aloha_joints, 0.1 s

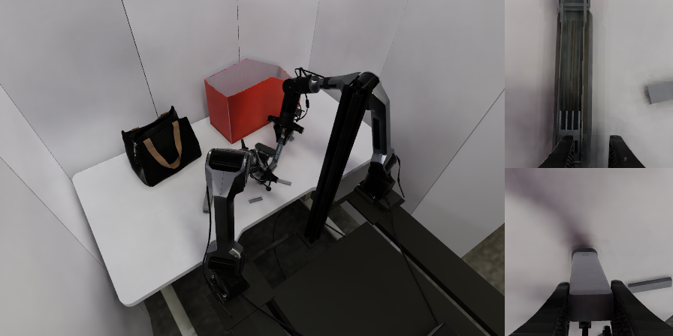R joints 14 113 -79 19 66 74, 327 -133 101, -15 28 -95, -91 -42 3, 23. L joints -47 107 -52 -31 14 48, 254 -1 44, 18 -42 -89, -91 -41 1, 19. Camera -331 437 992, 53 -35 -78, -55 -84 0
[-0.812, 1.866, -0.903, -0.541, 0.240, 0.841, 0.19, 0.246, 1.968, -1.379, 0.331, 1.160, 1.298, 0.23]

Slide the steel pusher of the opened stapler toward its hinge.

[-0.814, 1.893, -0.904, -0.558, 0.226, 0.859, 0.19, 0.246, 1.968, -1.379, 0.331, 1.160, 1.297, 0.17]
